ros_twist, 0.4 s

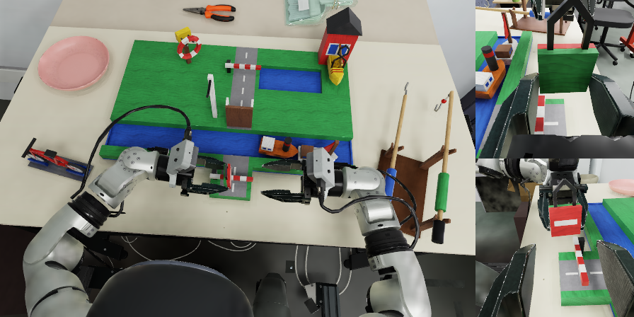R 282 -73 137, 0 100 -8, 100 0 -1, 47. L 287 9 113, 0 -98 -19, -100 0 1, 38. Camera 79 -37 660, 42 4 -91, 9 -100 0

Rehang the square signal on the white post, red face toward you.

right_twist: {linear: {x: 0.002, y: 0.020, z: -0.001}, angular: {x: 0.01, y: 0.01, z: 0.03}}
right_gripper: {position: 0.048}
left_twist: {linear: {x: -0.011, y: -0.005, z: -0.002}, angular: {x: -0.01, y: -0.01, z: -0.18}}
left_gripper: {position: 0.000}
